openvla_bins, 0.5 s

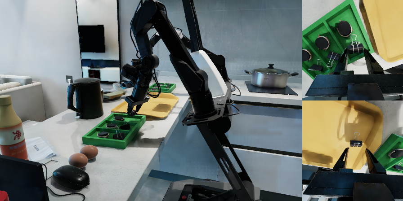R -20 -69 1408, 1 96 28, 10 -28 95, 47. L -81 52 990, -30 80 52, 67 -21 71, 42. Camera 389, 0 -96 -28

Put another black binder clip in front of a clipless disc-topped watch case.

128 128 128 128 128 128 117 128 128 128 128 128 128 77
